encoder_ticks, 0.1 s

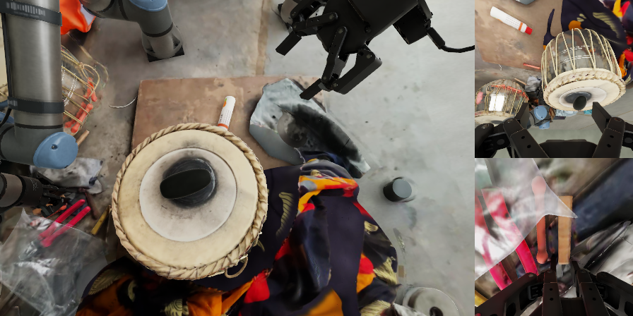R joints -116 -125 -90 -62 92 46, 512 -671 18, -10 8 -99, -95 -29 7, 21. L joints -93 -101 -73 -90 51 -100, 575 -62 442, 4 -64 -77, 100 7 0, 84. Camera 795 -213 755, -33 10 -94, 27 96 1
726,623,1029,1344,3090,2574,21,985,898,1220,1023,2623,906,84

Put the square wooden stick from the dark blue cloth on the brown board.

725,621,1031,1343,3090,2573,21,985,898,1220,1023,2623,906,84
